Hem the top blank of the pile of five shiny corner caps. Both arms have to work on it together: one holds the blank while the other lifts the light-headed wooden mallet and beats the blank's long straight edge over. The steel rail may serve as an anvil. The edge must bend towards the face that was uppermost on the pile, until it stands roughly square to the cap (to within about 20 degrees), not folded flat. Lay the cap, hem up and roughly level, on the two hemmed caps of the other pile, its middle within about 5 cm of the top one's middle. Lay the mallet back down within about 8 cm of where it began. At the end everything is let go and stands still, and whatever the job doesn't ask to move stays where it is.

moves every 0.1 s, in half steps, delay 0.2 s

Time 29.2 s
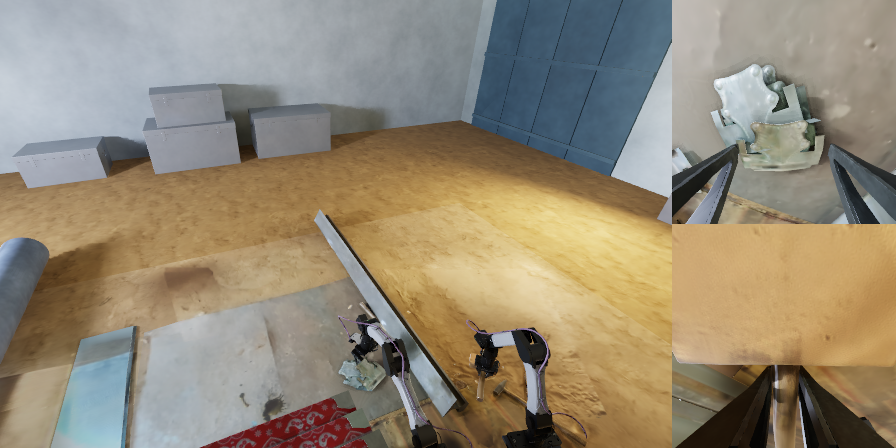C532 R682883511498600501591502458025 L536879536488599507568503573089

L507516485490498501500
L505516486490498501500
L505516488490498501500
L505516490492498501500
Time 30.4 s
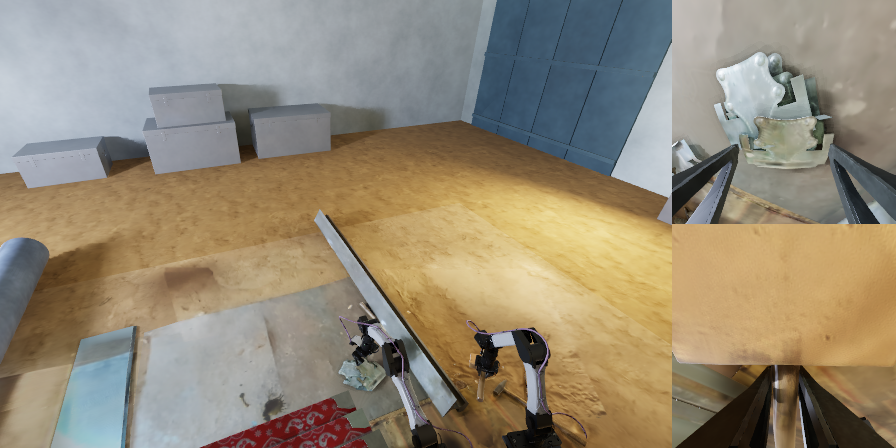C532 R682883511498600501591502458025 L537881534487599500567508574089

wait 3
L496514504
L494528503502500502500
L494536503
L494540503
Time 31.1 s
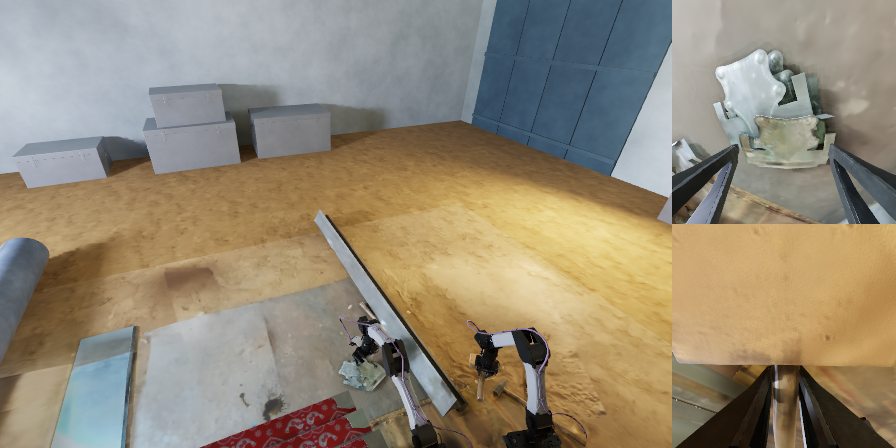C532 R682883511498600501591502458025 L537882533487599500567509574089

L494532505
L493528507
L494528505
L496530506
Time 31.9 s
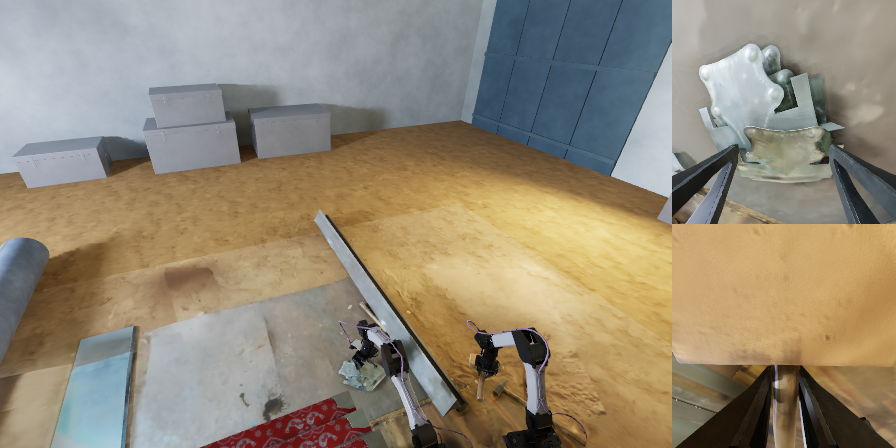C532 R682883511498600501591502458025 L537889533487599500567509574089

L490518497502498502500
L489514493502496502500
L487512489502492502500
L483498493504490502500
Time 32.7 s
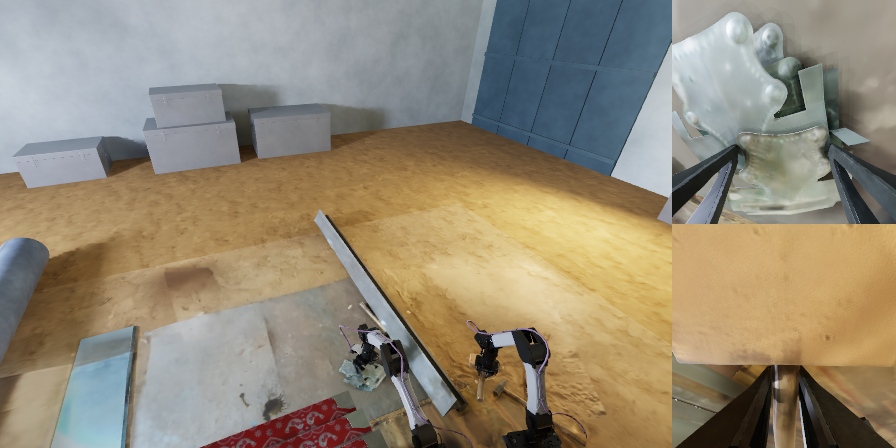C532 R682883511498600501591502458025 L538894531487599499565509575089

L475484488502488502500
L475484490502492502500
L477484492502494502500
L477484492500494502500
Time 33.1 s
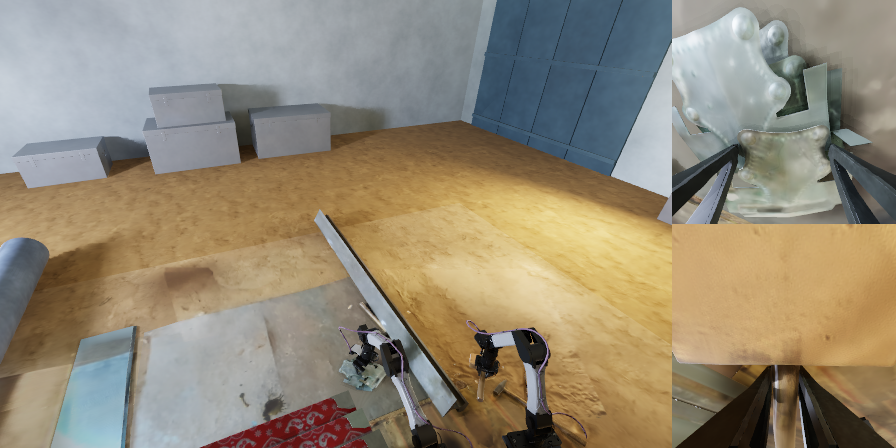C532 R682883511498600501591502458025 L538894531487599500563509577089

L477484492500494502500
L477484492500494502500
L480486494
L488486499
L498490504
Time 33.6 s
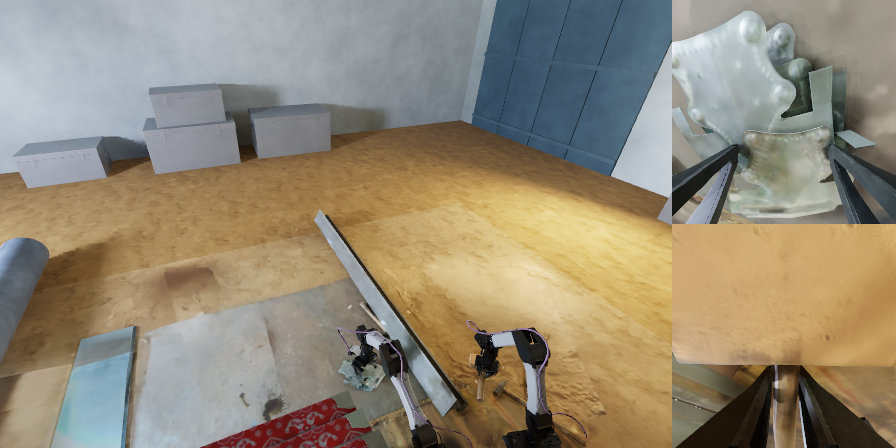C532 R682883511498600501591502458025 L535894529488599499560508579089

L503490506
L505492506
L505494508
L505494508
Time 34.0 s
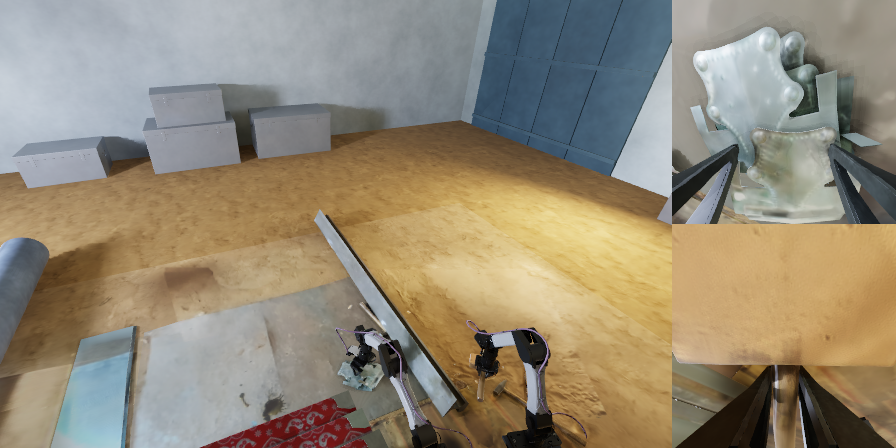C532 R682883511498600501591502458025 L534893529486599498560510580089

L507496509
L505496508
L503496508
L501496506
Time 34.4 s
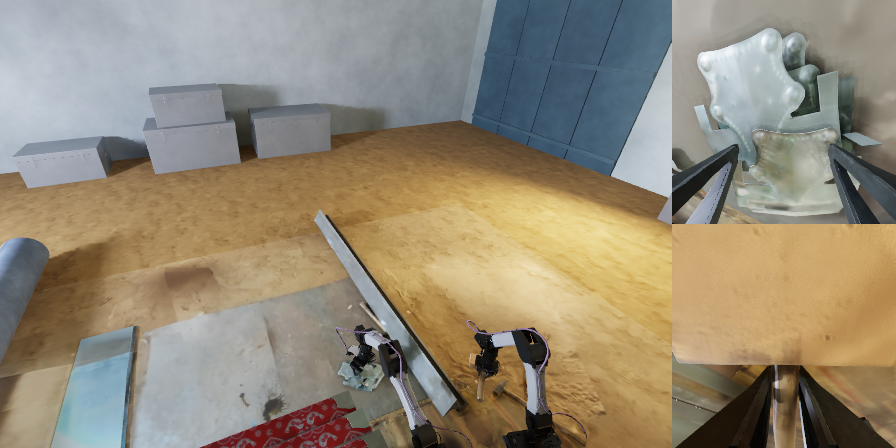C532 R682883511498600501591502458025 L534893528486599498560510580089

L501498506
L501498506
L501500506
L502500504
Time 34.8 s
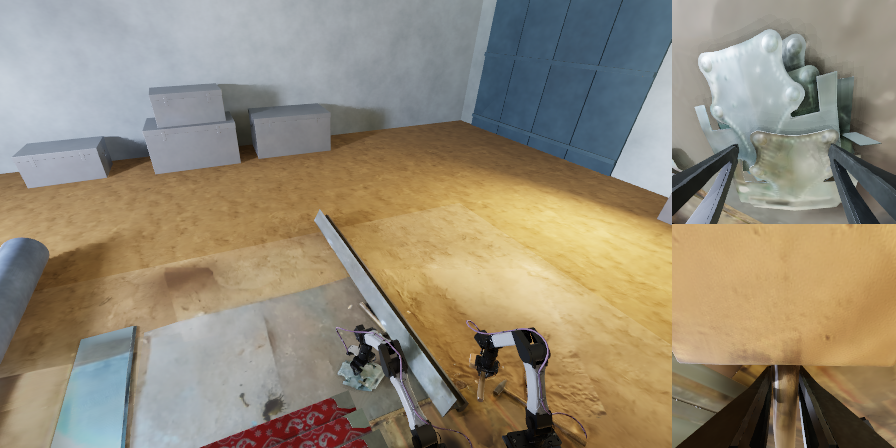C532 R682883511498600501591502458025 L533892529486599498560510580089

L502500504
L502500504
L502500504
L502490504
L502482504
L497472510
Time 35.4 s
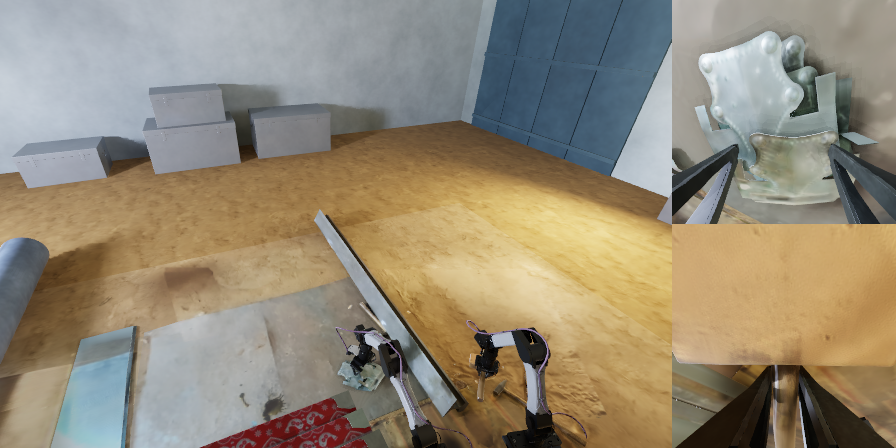C532 R682883511498600501591502458025 L533892529486599498560510580089

L493468515
L491474515
L496494506
L501524488486500495500
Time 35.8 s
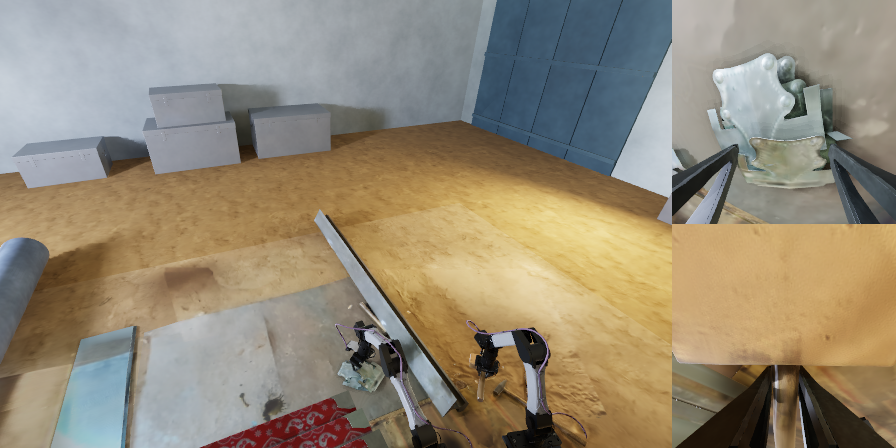C532 R682883511498600501591502458025 L532886533484599503559507580089

L508548475483500493500
L513562465479500492500
L513562463481500492500
L511556469483500493500
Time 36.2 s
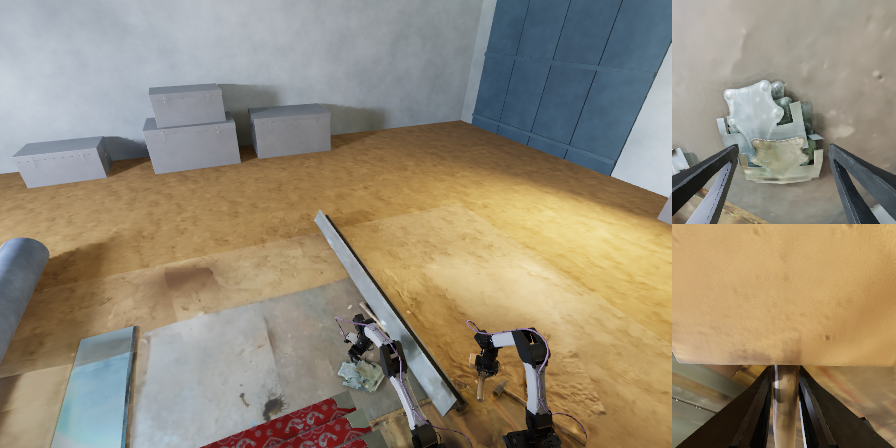C532 R682883511498600501591502458025 L530879537483598507559504580089

L508554473485500493500
L510554473484500495500
L508548477486502495500
L505528484492500497500
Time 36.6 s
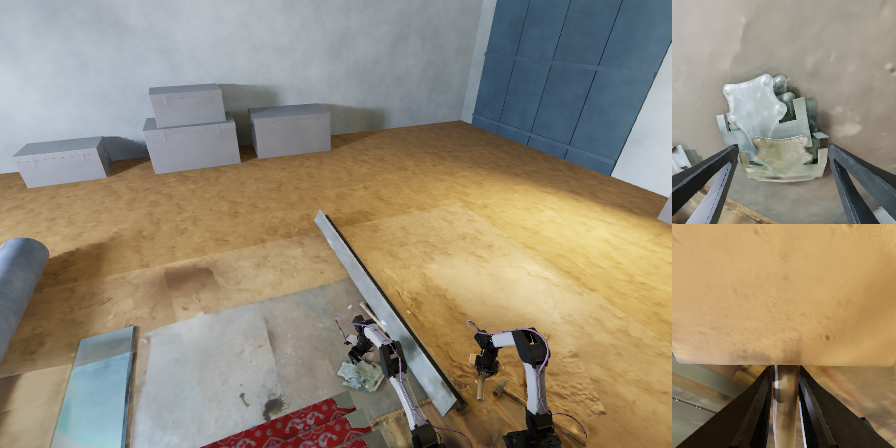C532 R682883511498600501591502458025 L531882536484599504559506580089

L501510492
hold
hold
hold
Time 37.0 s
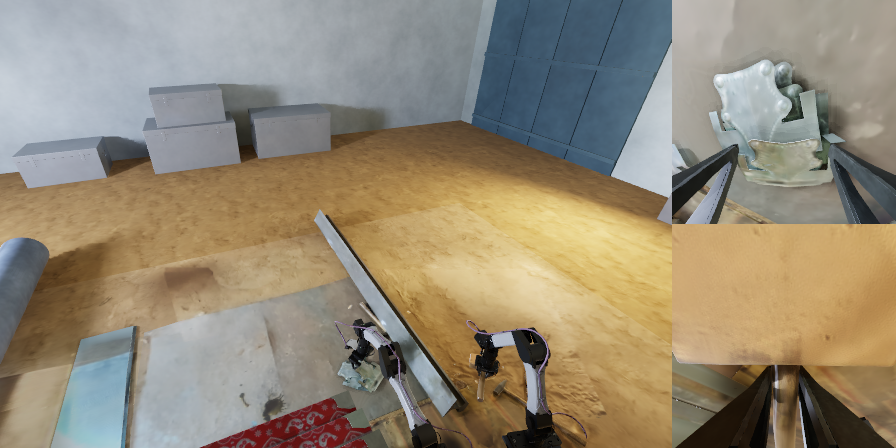C532 R682883511498600501591502458025 L532887533486599500560509580089

hold
L500496502
L498494504
L498492506
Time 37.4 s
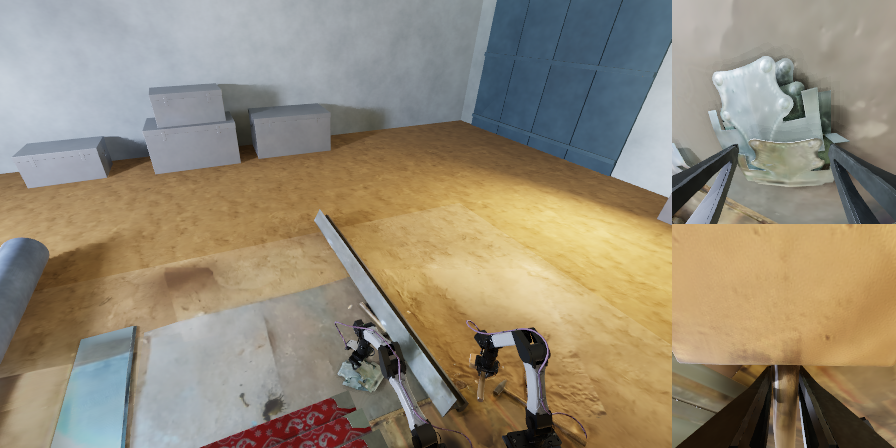C532 R682883511498600501591502458025 L532888533486599498560510580089

L495490508
L497490508
L498492504504494496500
L500494500503488490500
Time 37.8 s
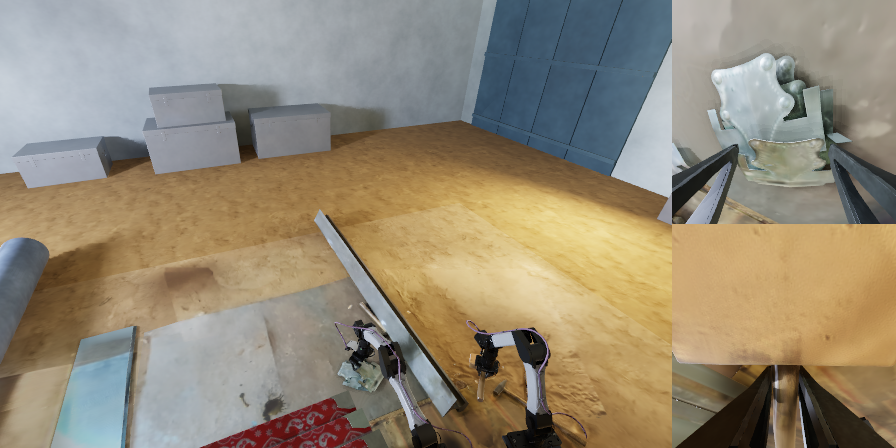C532 R682883511498600501591502458025 L532888532486599498560510580089

L502496500503488490500
L502498500503490492500
L501514492499492494500
L501522488497494494500
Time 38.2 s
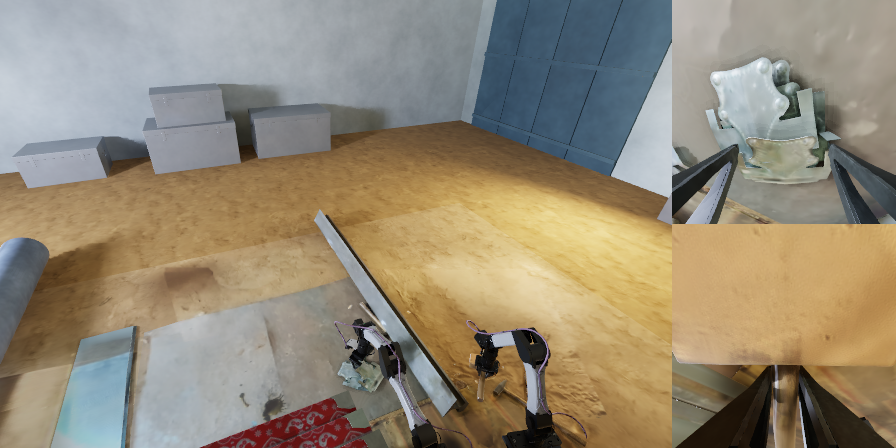C532 R682883511498600501591502458025 L532886534488599501558506581089

L501528488496494496500
L501534488494494496500
L501536488494494496500
L499540488494494496500
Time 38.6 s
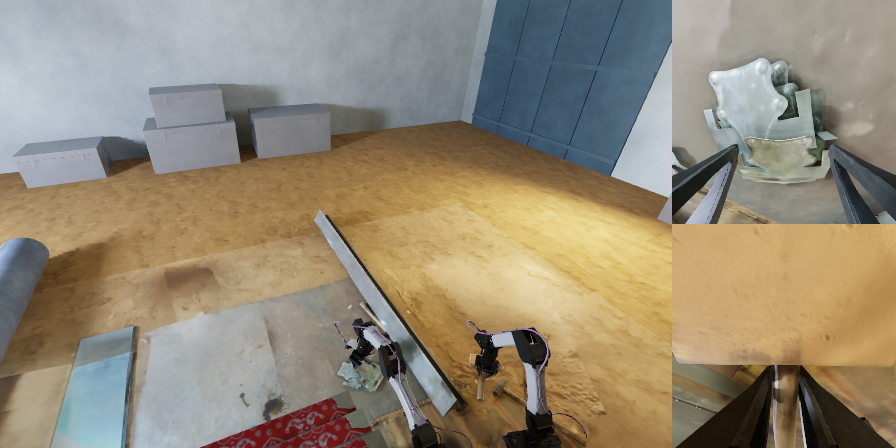C532 R682883511498600501591502458025 L533886534489599501558506581089

L499542488496496496500
L499540490498496496500
L497538490498496496500
L497530492498496496500
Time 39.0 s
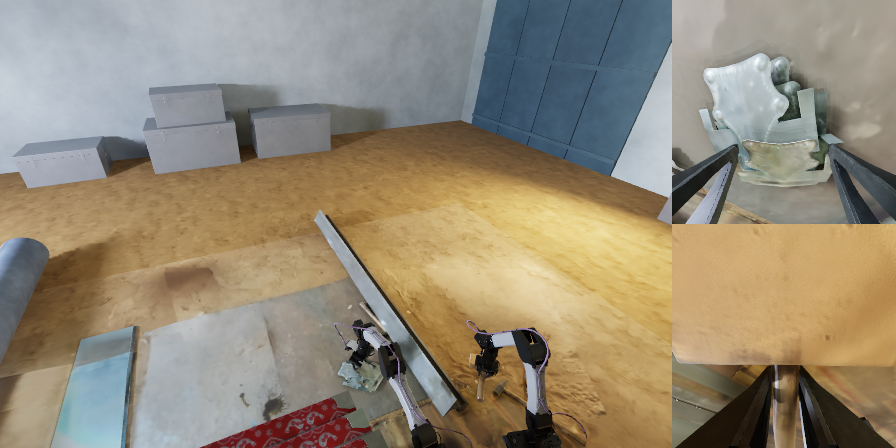C532 R682883511498600501591502458025 L533889534489599500557506582089

L497524494
L499522492
L499522490496496496500
L501524488496496496500
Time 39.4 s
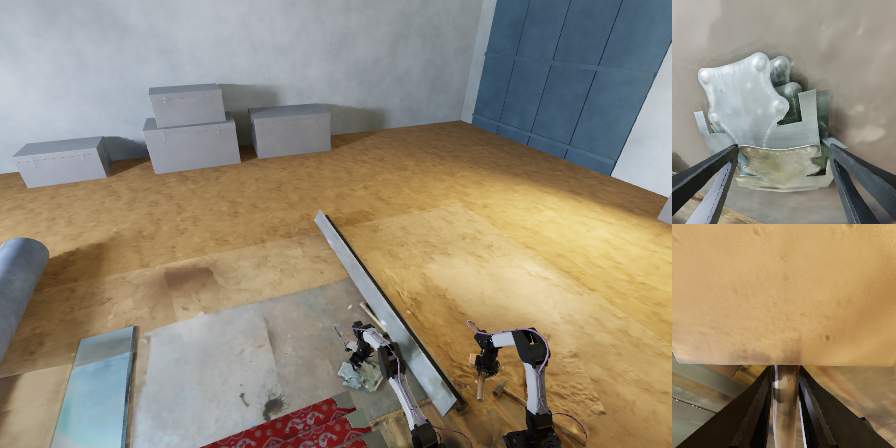C532 R682883511498600501591502458025 L533890534489599501557506582089

L501524488496496496500
L501522488494496496500
L501520490494498498500
L503514492
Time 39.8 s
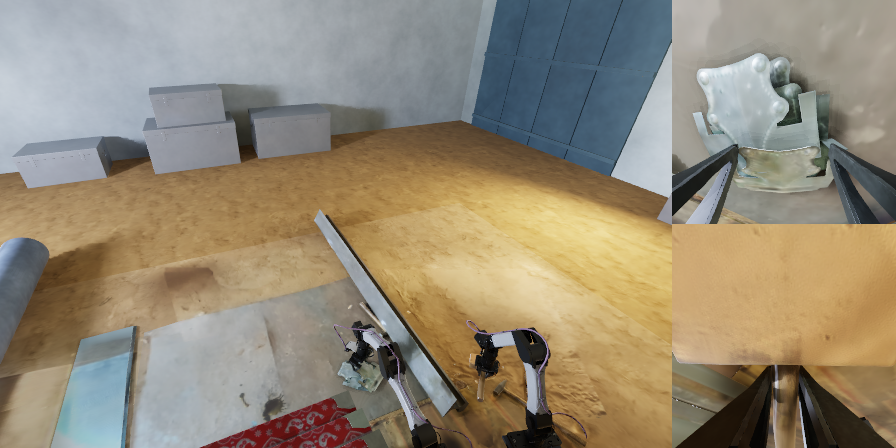C532 R682883511498600501591502458025 L532891534490599501557505582089

hold
L500488504
L500486504
L500488504
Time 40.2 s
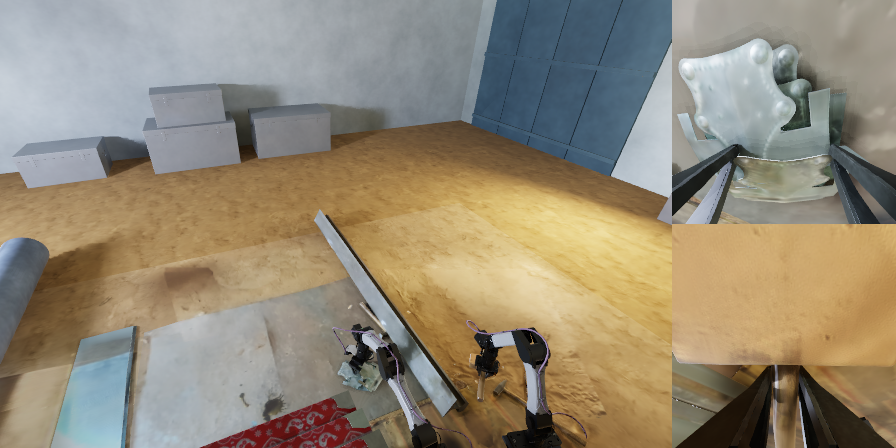C532 R682883511498600501591502458025 L533894532491600498556507583089

L500492504
L500494502
L500494504
L500496504
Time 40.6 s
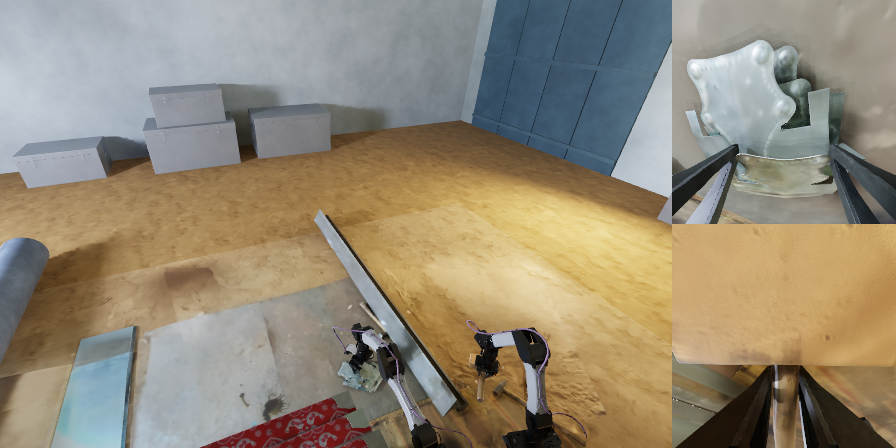C532 R682883511498600501591502458025 L533893532491600498556507583089

L500496504
L500496504
L498496504
L498496502
L498496502
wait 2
L500500500
L502502500
L500502498502500500471
L500502498502500500471
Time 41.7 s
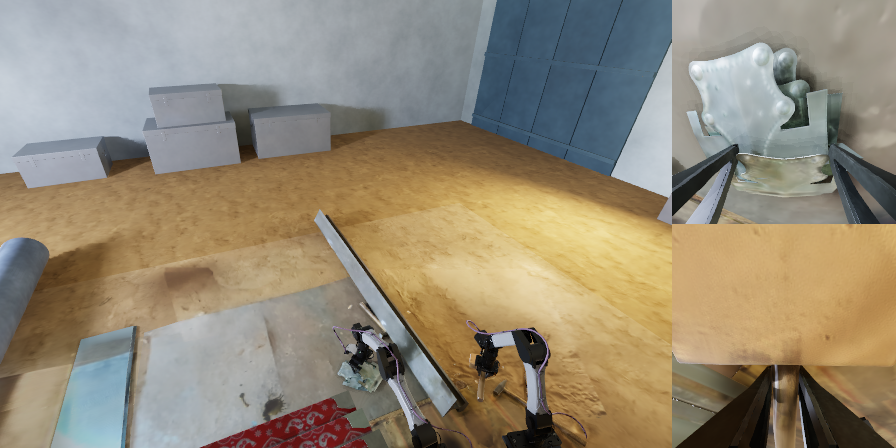C532 R682883511498600501591502458025 L532893532491600498556506583089

L500500500502500500476
L502500500500500500476
L502502500500500500476
L500494500
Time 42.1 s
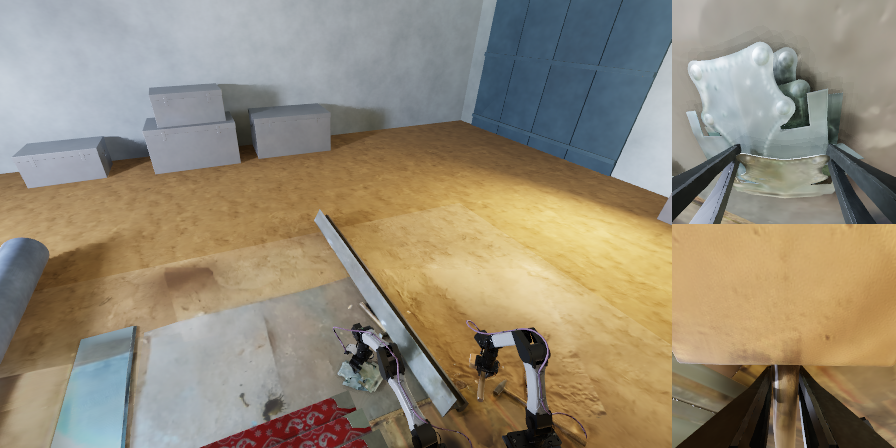C532 R682883511498600501591502458025 L532893532491600499556506583085

L500488500
L500478500
L500466500
L500448500
L500430500
L498432506
L495438510
L497454508
L500468504
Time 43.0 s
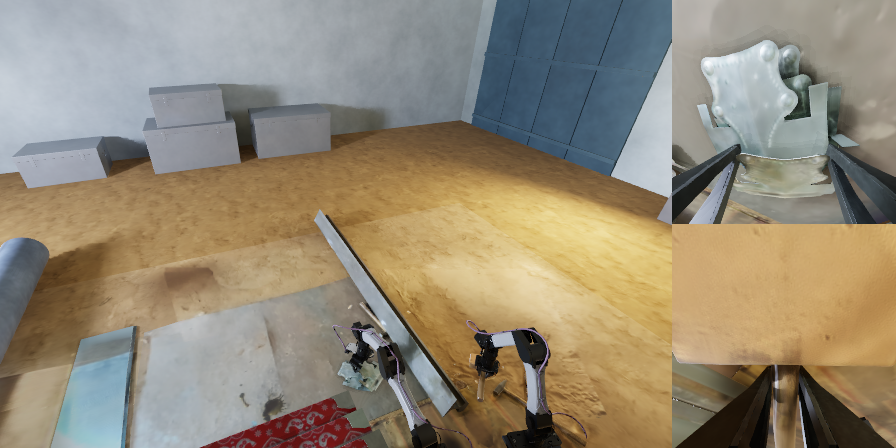C532 R682883511498600501591502458025 L533889532491600497556507583085

L500472504
L498474504
L498474506
L498480506
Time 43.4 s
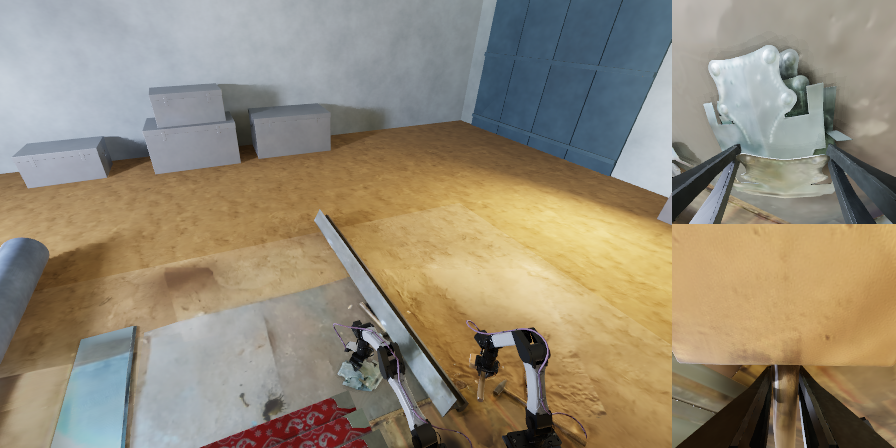C532 R682883511498600501591502458025 L533887532491600497556507583085

L500486504
L500494502
hold
L500504500
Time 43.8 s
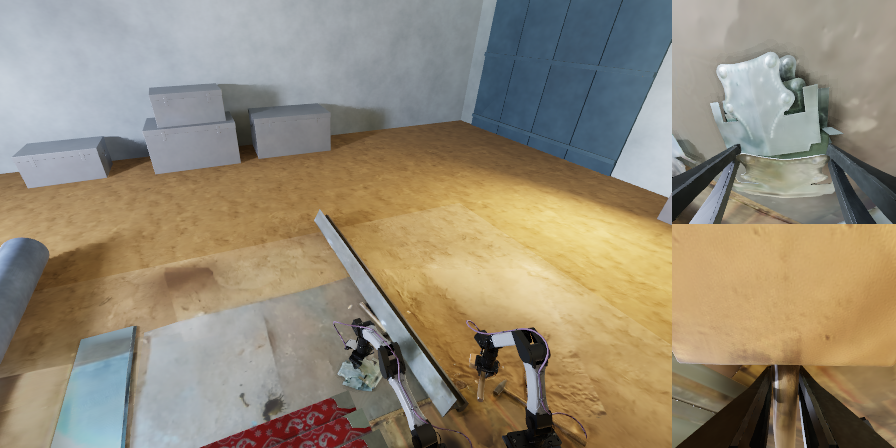C532 R682883511498600501591502458025 L532884532491600499556506583085

L500504500
L500504500
L500504500
L500504500
L500504500
L500504500
L500504500
L500504500
L500504500
L500506498
L500508496
L502508496
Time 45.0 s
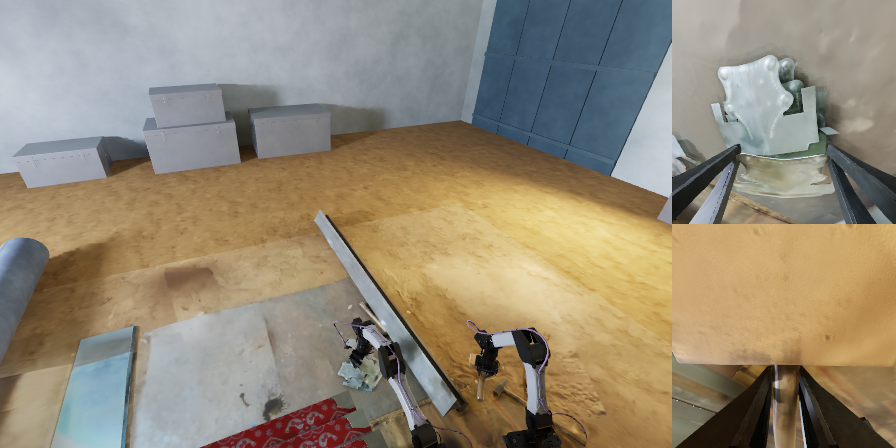C532 R682883511498600501591502458025 L532883533490600500556506583085

L502508496
R495490510500494502490 L502484496506504497490
R493482517502486504490 L502458498517510493490
R488474527503480506490 L514428503529518492490
R485468537505476510490 L514394523545524494490
R483466537505476510490 L531378539559532495490
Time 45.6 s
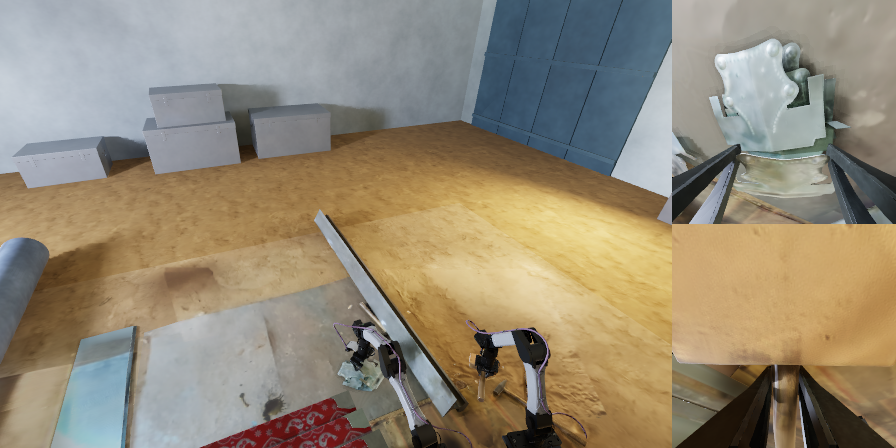C532 R682883512498600500592502461025 L535884529493600498557505582085

R483466535503474512490 L552382546565538493490
R483468533503474512490 L571396544565544493490
R483470531501474512490 L578402547565546491490
R483472531501474512490 L584402549565548491490
